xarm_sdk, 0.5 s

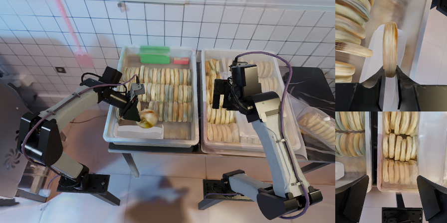R 261 -257 298, 70 0 -72, 0 -100 1, 83. L 254 88 159, -4 -79 -61, -89 -24 38, 16. Camera -159 -44 922, 51 1 -86, 4 -100 2
right.set_servo_cartesian([261.4, -257.3, 298.4, 179.5, -44.2, 0.5])
right.set_gripper_position(808)
left.set_servo_cartesian([254.0, 88.0, 158.7, 147.9, -44.3, -51.3])
left.set_gripper_position(157)

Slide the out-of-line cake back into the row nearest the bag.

right.set_servo_cartesian([261.3, -257.3, 298.4, 179.6, -44.1, 0.6])
right.set_gripper_position(819)
left.set_servo_cartesian([256.7, 121.7, 196.3, 154.2, -37.4, -35.8])
left.set_gripper_position(134)
